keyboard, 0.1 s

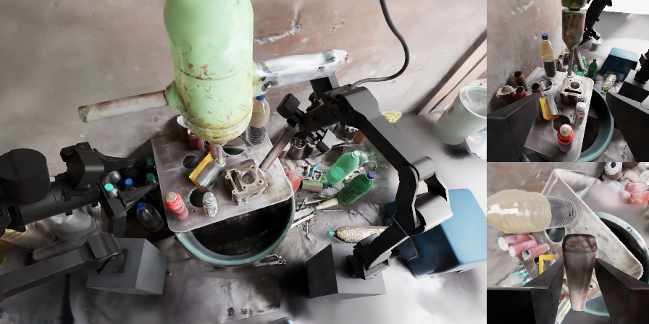R 158 629 468, -41 86 30, 76 50 -41, 27. L -207 490 246, 73 43 54, 60 -1 -80, 72. Camera 835, 2 87 50, 100 -2 0

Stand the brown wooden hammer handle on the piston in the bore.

R> a15 r1 s6 i7 q7 l2 x27
